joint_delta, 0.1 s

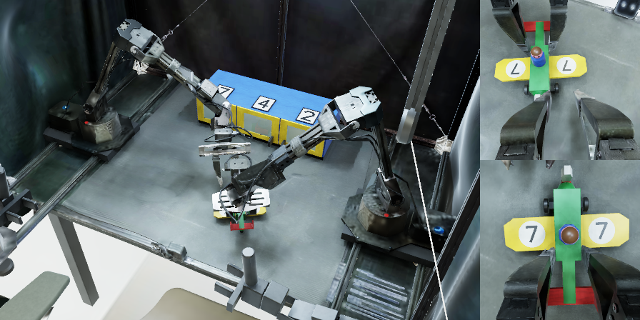R joints 33 19 19 -30 58 113, -138 -103 38, 38 19 -90, 48 -88 2, 28. L joints 11 28 10 114 -55 -65, -73 -31 69, -69 -37 -62, -47 88 -1, 25. Camera -963 -468 1076, 67 30 -68, 41 -91 0

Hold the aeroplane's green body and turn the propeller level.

R499501497497493506472 L500522492490508506501
